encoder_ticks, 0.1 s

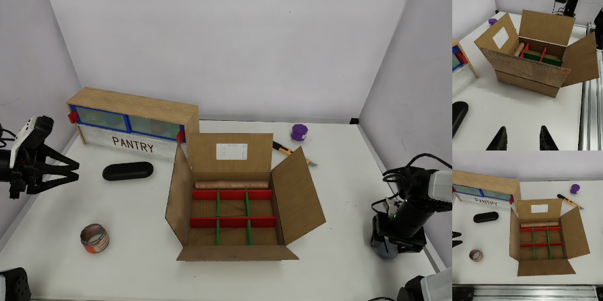R joints -12 83 36 -42 0 4, 200 -441 13, 2 -1 -100, 28 96 0, 60. L joints 12 58 59 -76 64 71, 189 285 275, 31 -85 -42, -93 -36 2, 31. Camera -183 -18 678, 74 0 -67, 2 -100 2
1906,2989,2462,1565,2047,2094,60,2189,2703,2721,1184,2776,2856,31

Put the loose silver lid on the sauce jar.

1909,2986,2468,1540,2044,2092,20,2189,2703,2721,1184,2776,2856,31
